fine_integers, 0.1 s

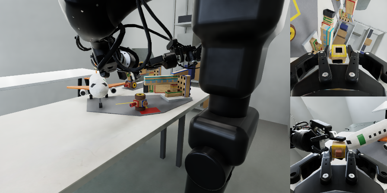R 360 29 211, 56 81 -17, 72 -57 -39, 32. L 373 38 207, 34 -91 -25, 41 -10 91, 46. Camera -131 587 296, 62 -73 -29, -77 -64 0
36023,2855,21055,-18474,-5321,-12558,3184,37321,3841,20729,17074,6411,-6,4619

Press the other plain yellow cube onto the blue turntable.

36035,2833,21048,-18502,-5323,-12551,0,36475,6546,21421,17117,6366,55,5192
